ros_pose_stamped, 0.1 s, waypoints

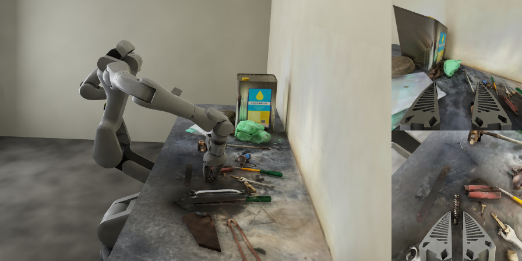R 452 -238 19, -16 34 -93, 91 41 0, 33. L 353 264 169, 93 0 -36, 11 -95 28, 119. Camera 546 -1764 811, -10 93 -34, 99 11 0
right_pose: {position: {x: 0.4518, y: -0.2381, z: 0.0189}, orientation: {x: -0.532, y: -0.825, z: -0.103, w: 0.162}}
right_gripper: {position: 0.0328}
left_pose: {position: {x: 0.3533, y: 0.2637, z: 0.1693}, orientation: {x: 0.815, y: 0.127, z: 0.559, w: 0.086}}
left_gripper: {position: 0.1193}

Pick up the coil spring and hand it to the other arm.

right_pose: {position: {x: 0.4515, y: -0.2381, z: 0.0201}, orientation: {x: -0.529, y: -0.826, z: -0.102, w: 0.164}}
right_gripper: {position: 0.0000}
left_gripper: {position: 0.1191}
